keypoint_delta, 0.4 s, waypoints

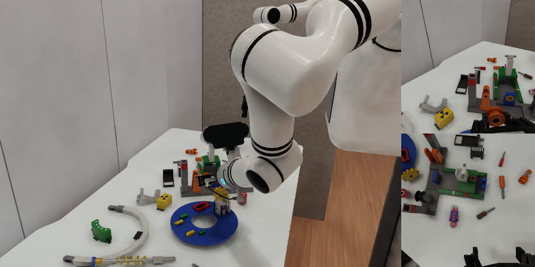R 166 342 1029, -13 99 -11, -29 7 96, 62. L 19 407 709, -29 53 80, 94 -1 35, 29. Camera 515, 0 37 93, 100 0 0

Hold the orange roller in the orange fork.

R500500500500500500500500500 L465503567505497497558496523
